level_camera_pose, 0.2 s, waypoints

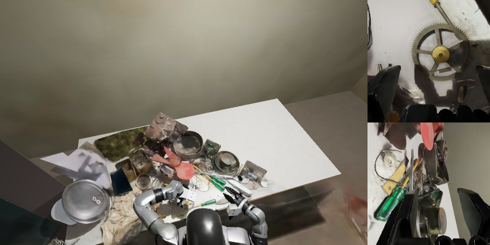R 197 941 305, -64 28 72, 11 -89 45, 41. L -11 1068 303, 29 95 -12, -38 0 -92, 81. Camera 1112, -2 78 63, 100 2 0
R549735326436528572511411545041 L497767326529595488462500408081

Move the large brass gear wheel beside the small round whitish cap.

R550736326436528571510411545040 L496771325531593482461495408081
